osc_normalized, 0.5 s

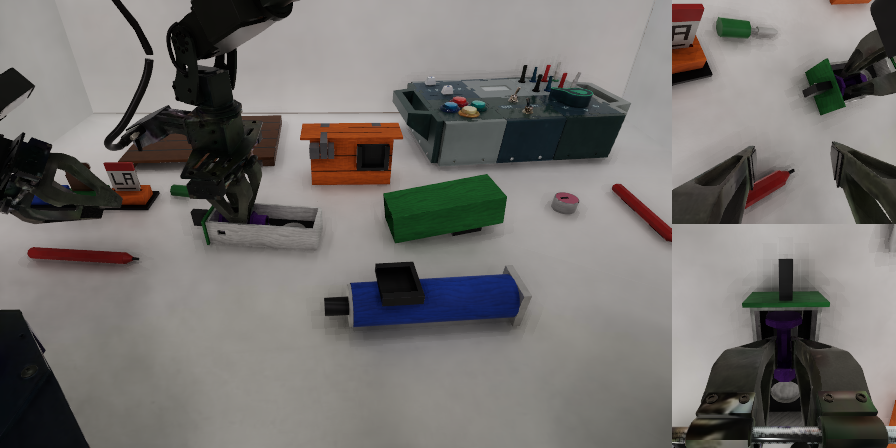R 303 154 26, 0 -2 -100, 99 -13 0, 10. L 272 307 69, 39 -66 -64, -39 -75 54, 49. Camera -111 29 324, 80 1 -60, 0 -100 -1

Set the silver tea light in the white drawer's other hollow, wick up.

[0.013, 0.032, 0.129, 0.031, -0.018, 0.004, 0.26, 0.000, 0.000, 0.000, 0.000, 0.000, 0.000, -0.46]
